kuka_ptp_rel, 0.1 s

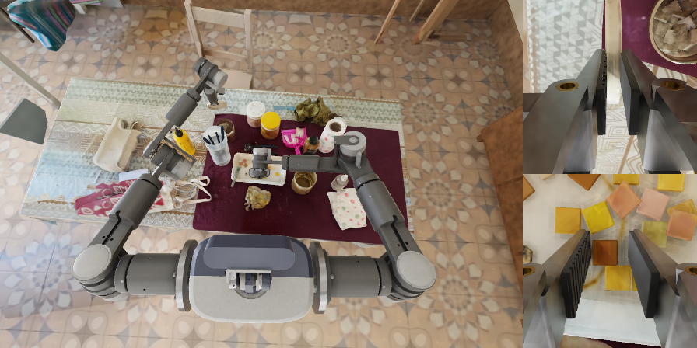R joints -16 103 -13 -66 58 73 86, 465 -5 22, 34 2 -94, 5 -100 0, 27. L joints -157 -104 130 -38 -23 90 48, 738 199 221, 24 2 -97, -96 -12 -24, 9. Camera 21 -14 1271, 33 0 -94, 1 -100 1

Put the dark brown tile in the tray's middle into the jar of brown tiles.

R: PTP_REL {A1 -0.47, A2 -0.13, A3 0.70, A4 -0.01, A5 -0.47, A6 0.41, A7 -0.21}
R: GRIP(28.3)
L: GRIP(3.3)
